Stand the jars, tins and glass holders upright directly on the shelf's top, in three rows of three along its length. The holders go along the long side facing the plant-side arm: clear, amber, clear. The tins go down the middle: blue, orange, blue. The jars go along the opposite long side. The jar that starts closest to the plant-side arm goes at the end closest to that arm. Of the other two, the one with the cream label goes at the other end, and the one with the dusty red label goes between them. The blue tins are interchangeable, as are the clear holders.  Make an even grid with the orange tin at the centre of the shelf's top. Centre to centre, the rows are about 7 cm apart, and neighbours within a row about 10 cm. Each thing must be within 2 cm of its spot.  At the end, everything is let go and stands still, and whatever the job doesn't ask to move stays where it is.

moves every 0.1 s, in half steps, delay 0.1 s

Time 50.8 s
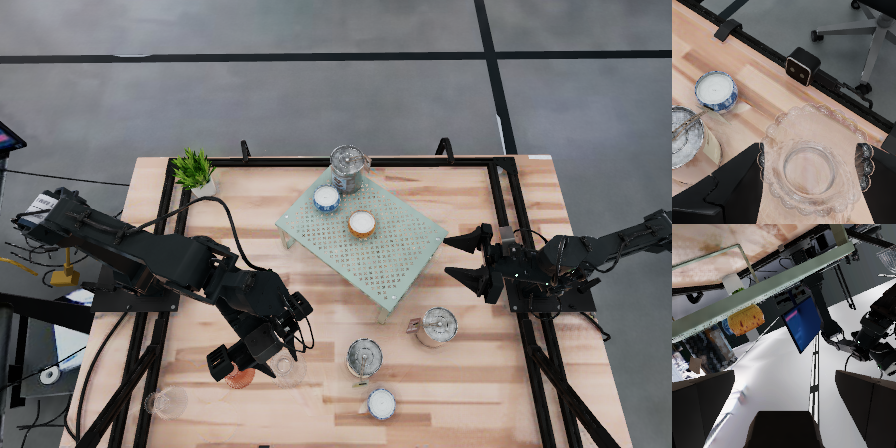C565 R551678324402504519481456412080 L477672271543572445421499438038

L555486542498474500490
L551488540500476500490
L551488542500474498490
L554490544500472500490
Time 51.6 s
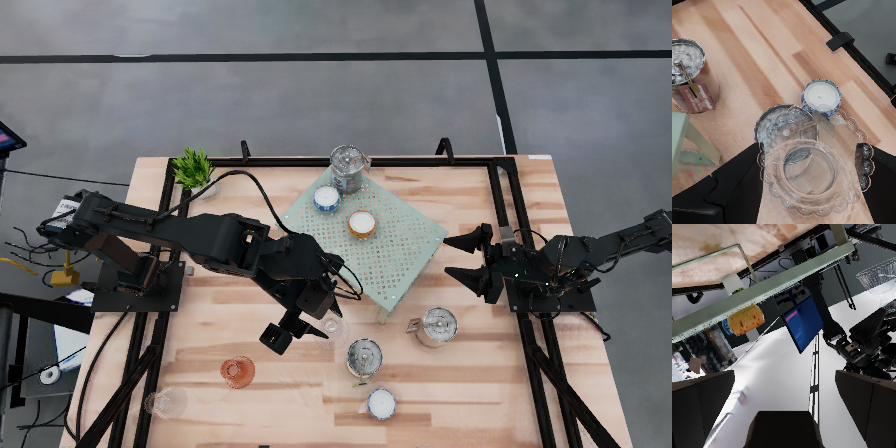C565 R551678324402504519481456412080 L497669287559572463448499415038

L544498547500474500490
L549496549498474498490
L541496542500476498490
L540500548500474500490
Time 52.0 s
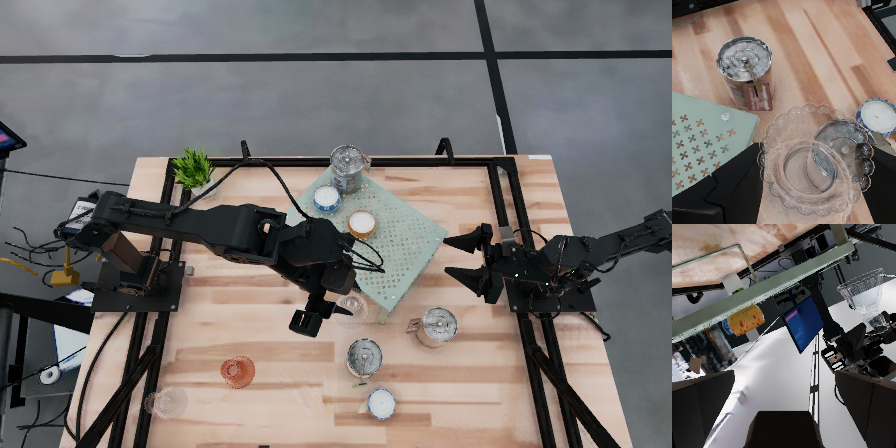C565 R551678324402504519481456412080 L506668297565572475465499406038

L543502550498474500490
L540502548500476500490
L531506540500480500490
L525506530500482498490
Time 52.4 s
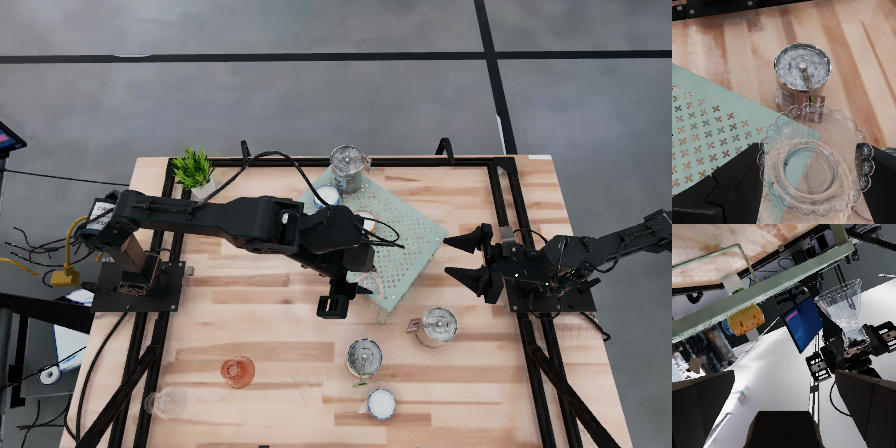C565 R551678324402504519481456412080 L514669306568572487481500402038

L521506527500484500490
L518506521500488500490
L515504518500492500490
L508502511
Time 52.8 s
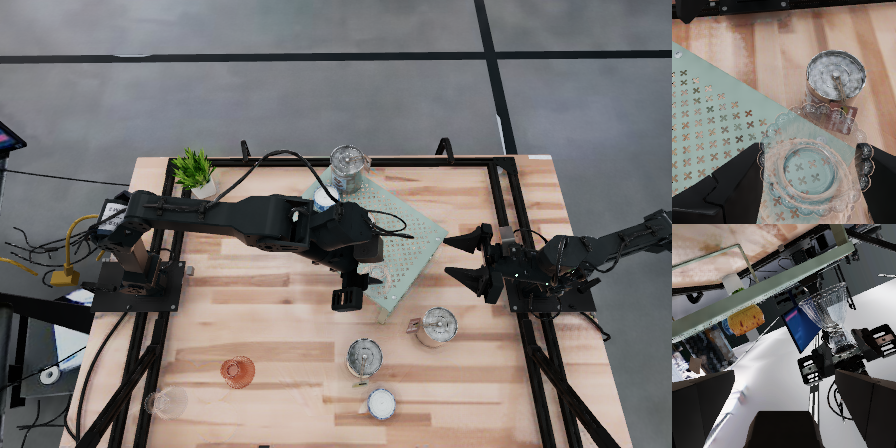C565 R551678324402504519481456412080 L518671311569572494491500400038

L505502507500496498490
L505508505
L505510505
L505508505500498500490
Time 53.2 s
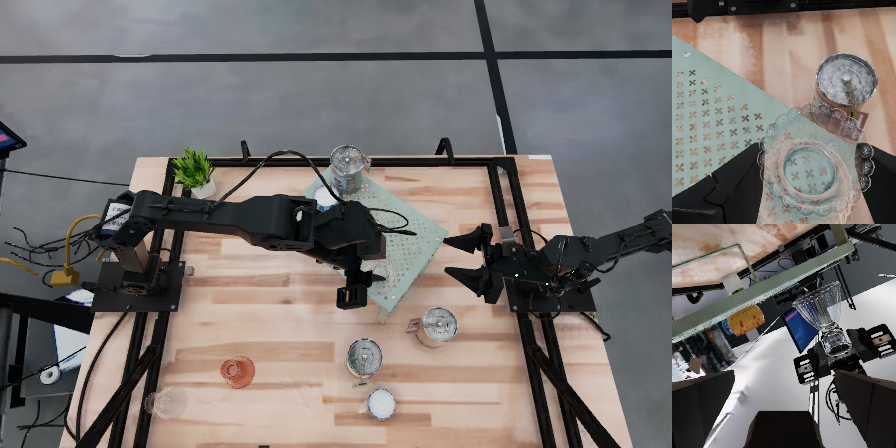C565 R551678324402504519481456412080 L519672313570571495494500400038

L505508505
L505510503500496502490
L503508504
L503506504
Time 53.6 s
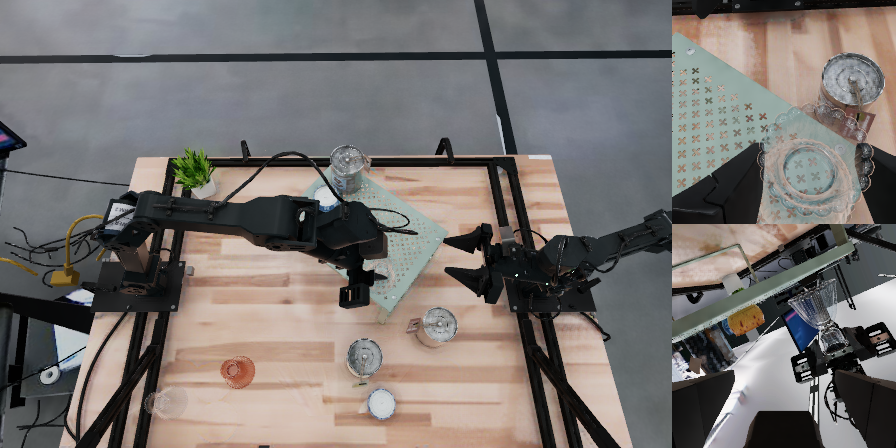C565 R551678324402504519481456412080 L520673314570572497496500400038

hold
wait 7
L500508500
L499516496
L500518498
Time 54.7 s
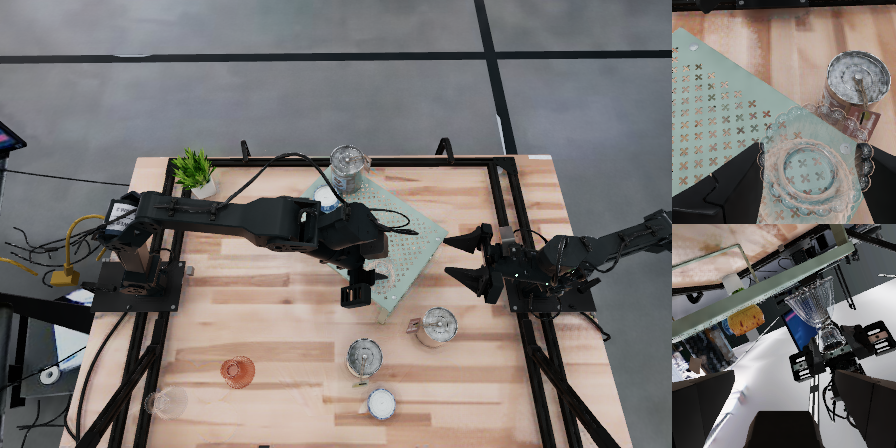C565 R551678324402504519481456412080 L520675314570572498496500400038

L500514500
L500506502500500498521
L500502502500500498521
L500498500500500498519
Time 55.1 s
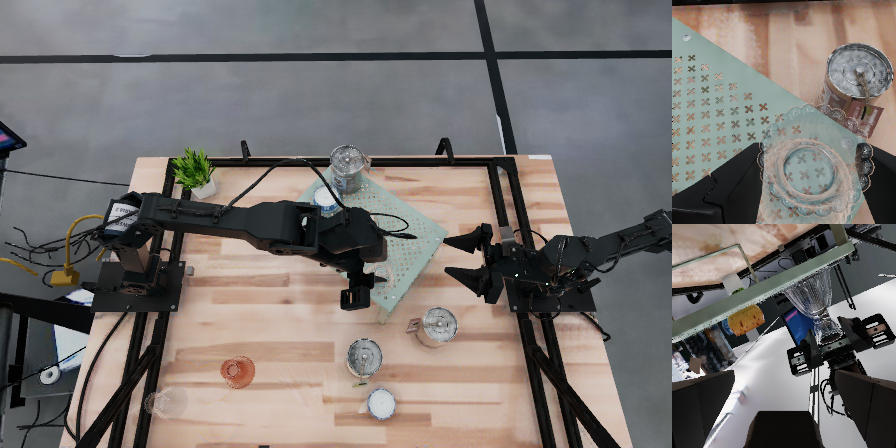C565 R551678324402504519481456412080 L520677314570572497496500400046

hold
hold
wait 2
L482488499
L464472502
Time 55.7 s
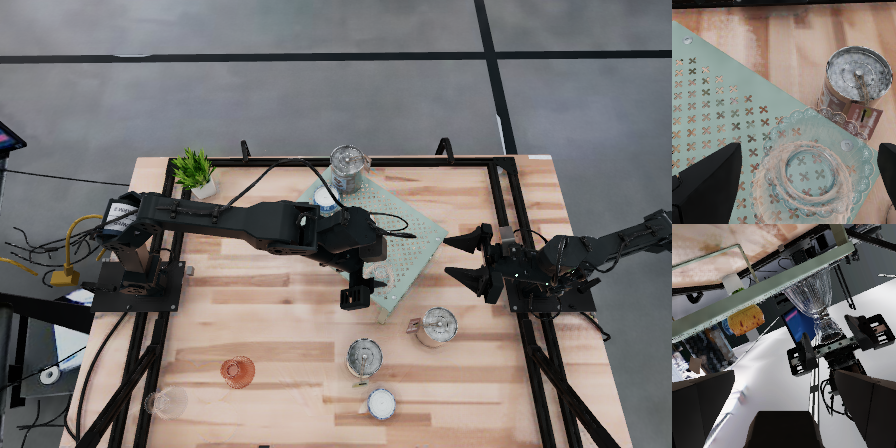C565 R551678324402504519481456412080 L520677314570571497496500400058

L444474495500502502500
L435484486500506502500
L449492488
L449502484498506502500
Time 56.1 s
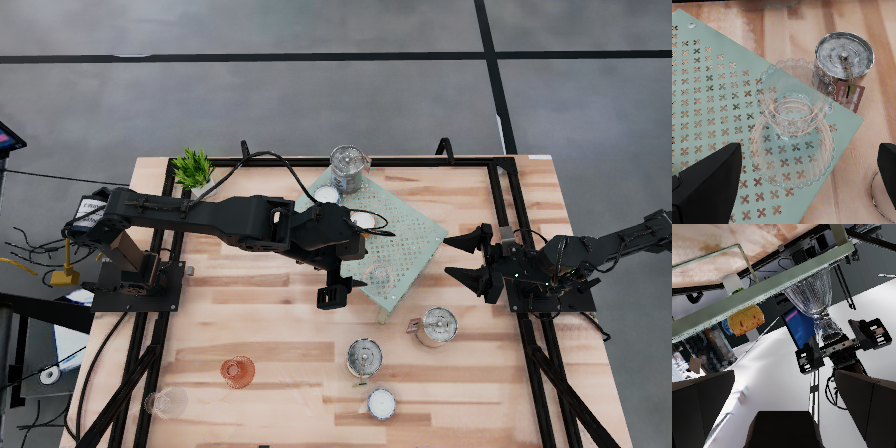C565 R551678324402504519481456412080 L510672313570571496494500400058

L440510477498508502500
L452508481500506502500
L452512481500506500500
L444514479500508500500
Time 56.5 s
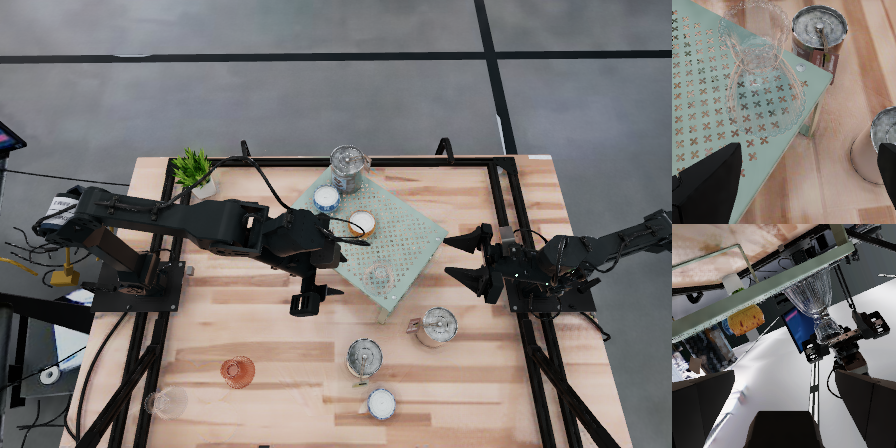C565 R551678324402504519481456412080 L498673309569572492489499401058

L448518480500508502500
L450516478500510502500
L443520473500512502500
L445522475500510502500
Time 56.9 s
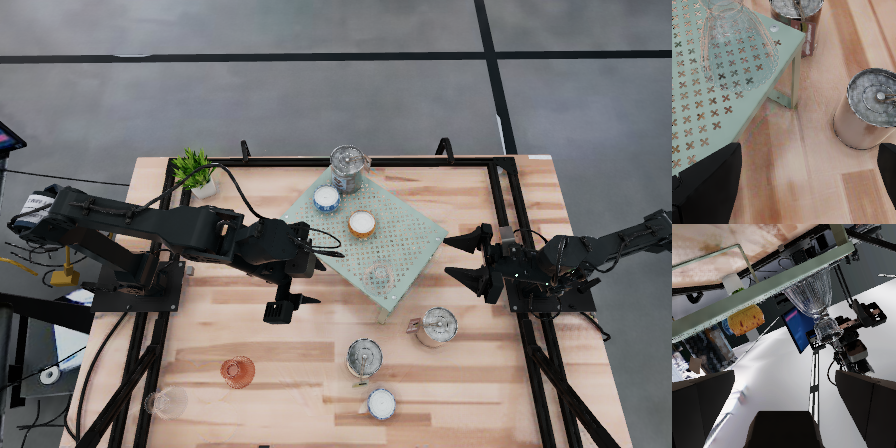C565 R551678324402504519481456412080 L488676305568573488483499401058

L445522475500510502500
L443526473500512502500
L441526471500514502500
L442530469500516502500
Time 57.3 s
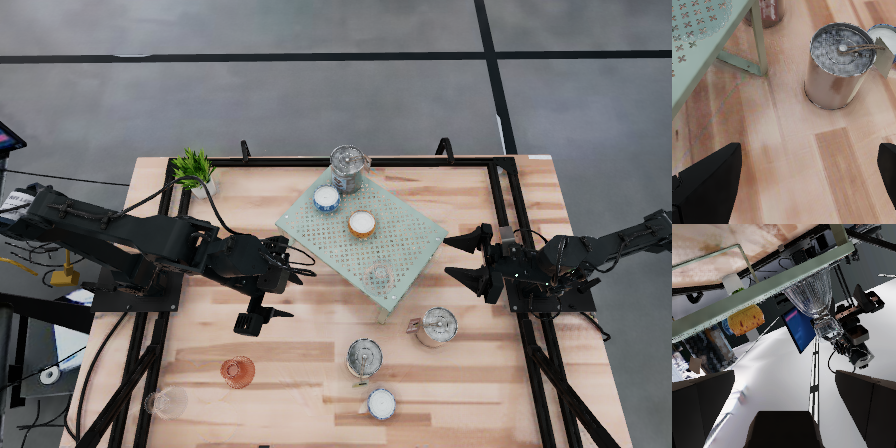C565 R551678324402504519481456412080 L477680300565574483475499403058

L442532469500516502500
L442534469500516502500
L464520480500510502500
L462524480502512502500
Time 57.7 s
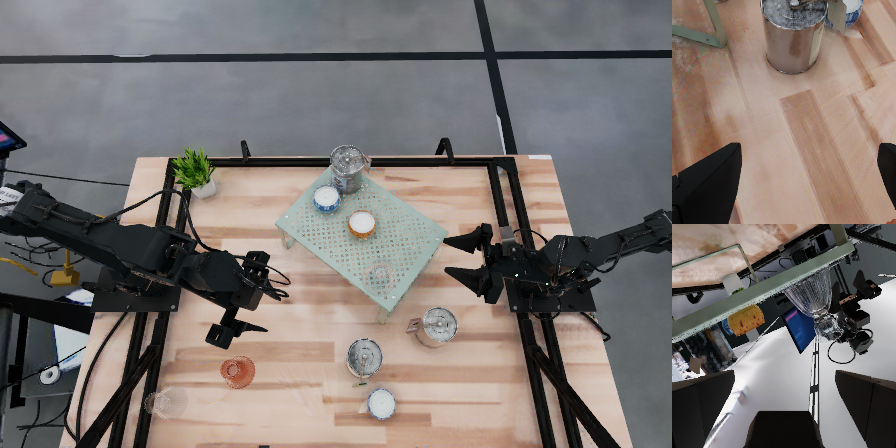C565 R551678324402504519481456412080 L465686294562574476465499406058

L453528473502516502500
L442536467502520502500
L462524480500512502500
L462524480500512502500
